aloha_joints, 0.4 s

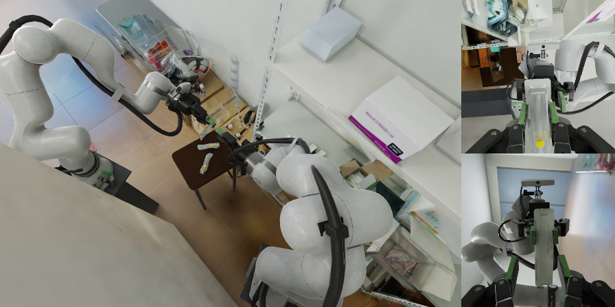R joints 0 12 37 -149 142 111 -86, 366 -9 1014, 30 96 1, 8 -2 -100, 54. L joints 39 42 -65 -133 -81 130 70, 398 45 1005, -16 -99 -4, -7 -3 100, 30. Camera -24 -264 1938, 33 17 -93, 46 -89 0
[0.677, 0.735, -1.128, -2.321, -1.410, 2.261, 1.217, 0.33, 0.008, 0.202, 0.649, -2.607, 2.474, 1.929, -1.495, 0.60]

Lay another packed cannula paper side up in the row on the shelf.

[0.704, 0.735, -1.145, -2.325, -1.437, 2.233, 1.255, 0.00, 0.020, 0.176, 0.645, -2.633, 2.475, 1.914, -1.490, 0.59]
